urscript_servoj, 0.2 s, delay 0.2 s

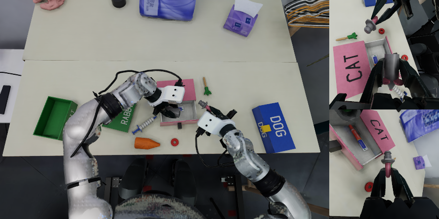R joints -40 -66 44 -28 24 41 12, 346 -109 95, 70 38 -60, 71 -35 61, 11. L joints -84 42 -79 27 -53 22 -68, 312 12 105, -17 -67 -72, -98 5 18, 30. Camera 146 34 691, 27 2 -96, 19 -98 3
servoj([-0.6913, -1.1532, 0.7641, -0.4888, 0.4148, 0.7179, 0.2098]) # right
rq_move(220) # right
servoj([-1.4687, 0.7260, -1.3826, 0.4629, -0.9239, 0.3797, -1.1866]) # left
rq_move(162) # left

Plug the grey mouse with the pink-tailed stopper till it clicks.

servoj([-0.8233, -1.2742, 0.8942, -0.6485, 0.2198, 0.6509, 0.3601]) # right
rq_move(255) # right
servoj([-1.4703, 0.7270, -1.3786, 0.4634, -0.9272, 0.3845, -1.1841]) # left
rq_move(255) # left
